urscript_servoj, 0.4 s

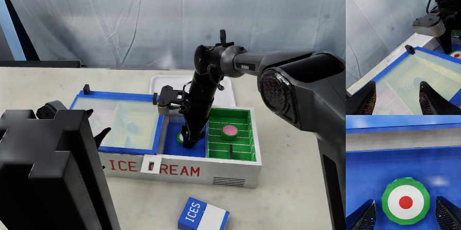R joints 26 128 -94 14 57 -67, 391 -72 40, 1 18 -98, 100 -8 0, 61. L joints -34 87 -12 -4 -59 31, 295 123 162, 86 -47 -18, -49 -71 -50, 45. Camera -157 -48 592, 75 2 -66, 3 -100 0
servoj([0.4484, 2.2262, -1.6407, 0.2434, 1.0015, -1.1676]) # right
rq_move(100) # right
servoj([-0.6011, 1.5172, -0.2021, -0.0763, -1.0279, 0.5370]) # left
rq_move(139) # left

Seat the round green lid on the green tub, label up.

servoj([0.4556, 2.2344, -1.6342, 0.2448, 0.9817, -1.1728]) # right
rq_move(99) # right
rq_move(136) # left
